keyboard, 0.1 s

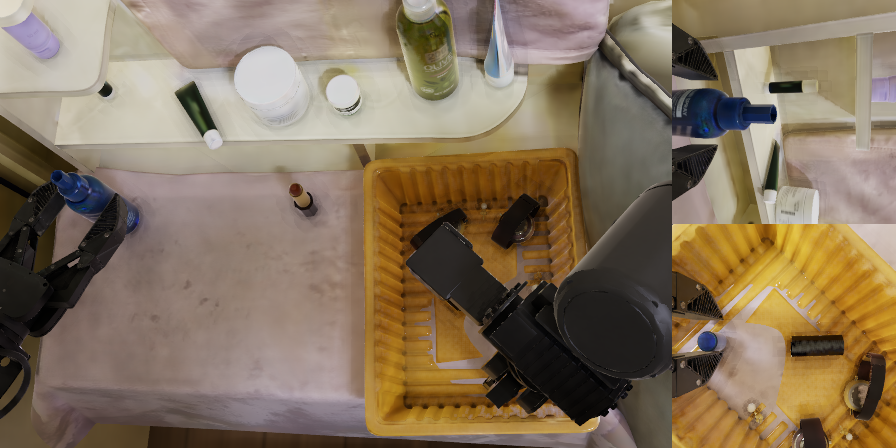R 8 841 120, -12 99 9, 71 3 70, 30. L -423 782 301, 42 23 88, 90 1 -43, 60. Camera 866, -19 93 30, 98 20 0

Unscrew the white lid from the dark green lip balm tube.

R> r1 w1
